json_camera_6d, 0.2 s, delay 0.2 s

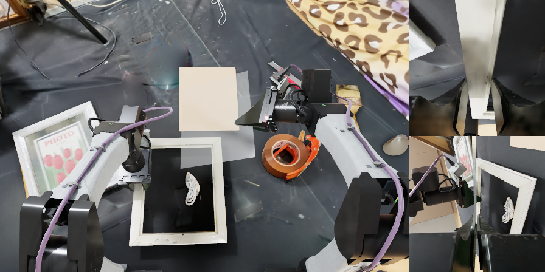R 96 -40 722, -87 -10 48, 41 38 83, 2. L -183 141 777, -2 45 89, 100 -2 3, 31. Camera 827, 0 -40 -91
{"right": {"position": [0.096, -0.040, 0.722], "rotation": [0.266, -0.920, 0.288, 0.412, 0.379, 0.829], "gripper": 0.002}, "left": {"position": [-0.183, 0.141, 0.777], "rotation": [-0.030, -0.893, 0.449, 0.999, -0.017, 0.033], "gripper": 0.031}}

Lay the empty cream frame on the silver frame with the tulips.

{"right": {"position": [0.096, -0.040, 0.722], "rotation": [0.266, -0.920, 0.288, 0.413, 0.379, 0.828], "gripper": 0.000}, "left": {"position": [-0.182, 0.135, 0.761], "rotation": [-0.030, -0.909, 0.417, 1.000, -0.023, 0.020], "gripper": 0.006}}
